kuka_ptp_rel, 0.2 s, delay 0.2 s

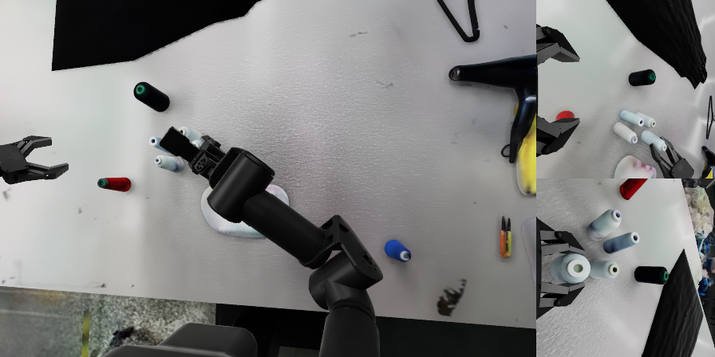R joints -26 -11 47 -105 -28 67 -4, 428 107 106, 43 55 -72, 78 -62 0, 44. L joints 7 102 -26 -93 62 1 -39, 404 467 193, 38 -46 -80, -77 -63 0, 83. Camera 296 -200 792, 7 16 -98, 1 -99 -16

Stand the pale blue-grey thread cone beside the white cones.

R: PTP_REL {A1 -0.63, A2 -0.50, A3 2.26, A4 3.24, A5 -2.03, A6 -3.81, A7 -1.65}
R: GRIP(0.0)
L: GRIP(84.0)
